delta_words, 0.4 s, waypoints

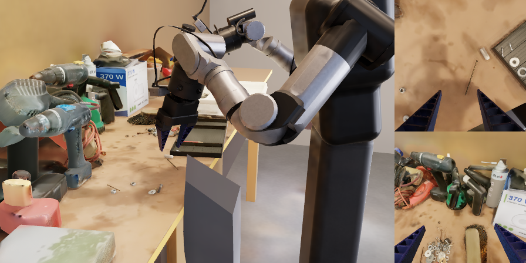R -75 230 1471, -94 28 -22, -23 -1 97, 103. L -71 394 1075, -29 94 18, 72 9 69, 56. Camera 459, 0 31 95, 100 0 0

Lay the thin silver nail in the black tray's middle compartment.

L right 2 down 6 away 22 tipnear 13 cw 17 tipright 15 close 1
